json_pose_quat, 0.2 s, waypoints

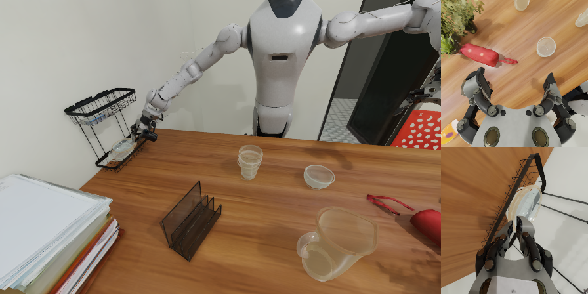R 422 -656 89, 49 -48 -73, 48 -55 68, 7. L 435 413 302, 52 -33 -79, -54 -84 0, 113. Camera 1023 -32 565, -78 -22 -58, -25 97 -4
{"right": {"position": [0.422, -0.656, 0.089], "rotation": [0.336, 0.866, 0.338, 0.151], "gripper": 0.007}, "left": {"position": [0.435, 0.413, 0.302], "rotation": [0.091, 0.907, -0.267, 0.313], "gripper": 0.113}}

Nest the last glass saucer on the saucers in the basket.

{"right": {"position": [0.423, -0.665, 0.088], "rotation": [0.335, 0.865, 0.341, 0.153], "gripper": 0.000}, "left": {"gripper": 0.114}}
